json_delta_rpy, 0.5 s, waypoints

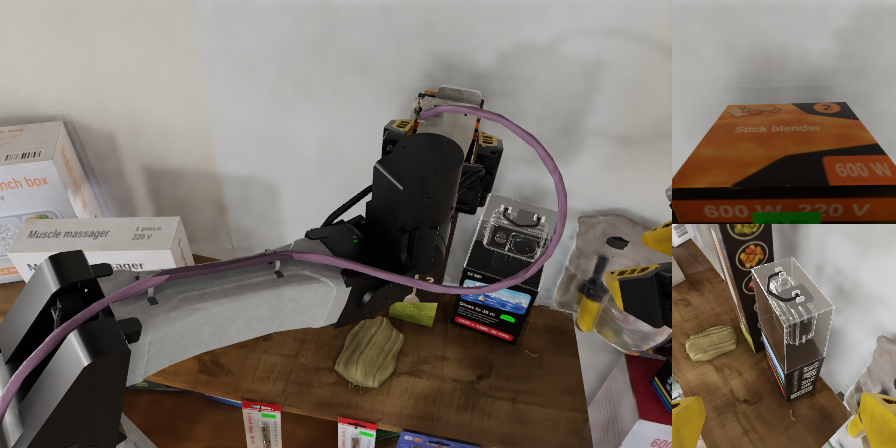R 319 -235 268, 49 71 -51, 82 -57 -1, 80. L 399 -15 338, 100 -7 1, -7 -100 -1, 70. Camera -121 -7 705, 68 16 -71, 23 -97 0

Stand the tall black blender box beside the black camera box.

{"right": {"position": {"x": -0.8, "y": 0.7, "z": -0.8}, "rotation": {"roll": -0.1, "pitch": -0.2, "yaw": 0.4}, "grip": 0.86}, "left": {"position": {"x": 0.0, "y": 0.0, "z": -4.0}, "rotation": {"roll": 0.6, "pitch": 0.6, "yaw": 0.8}, "grip": 1.00}}
